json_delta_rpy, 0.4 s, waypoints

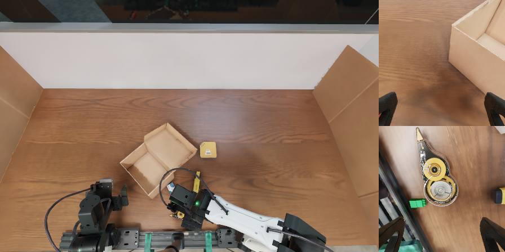R 84 -56 64, -6 10 -99, 94 -32 -9, 78. L 182 262 92, 81 3 -59, 3 -100 -1, 91. Camera 27 -23 881, 48 -3 -87, -1 -100 2

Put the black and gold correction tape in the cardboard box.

{"right": {"position": {"x": -0.3, "y": 13.8, "z": -6.4}, "rotation": {"roll": 0.6, "pitch": -0.1, "yaw": 4.3}, "grip": 0.85}}
